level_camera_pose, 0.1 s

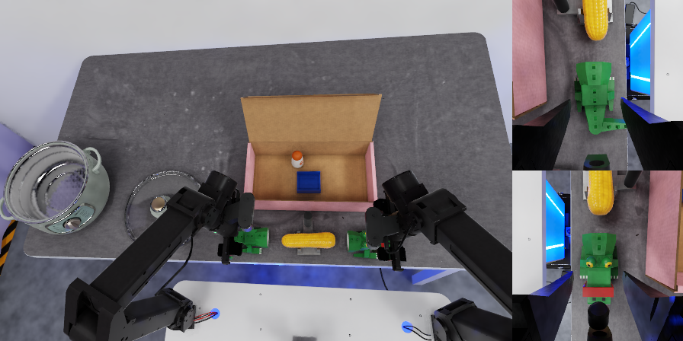R 167 859 194, -33 94 0, 5 1 100, 58. L -143 864 213, 33 94 -3, -6 -1 -100, 59. Camera 944, -12 91 40, 99 13 0
R542715298467594500505501600058 L464716303533594497494499400059

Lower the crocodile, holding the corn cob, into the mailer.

R540719299467594501505500600058 L466720303533594497494499400060
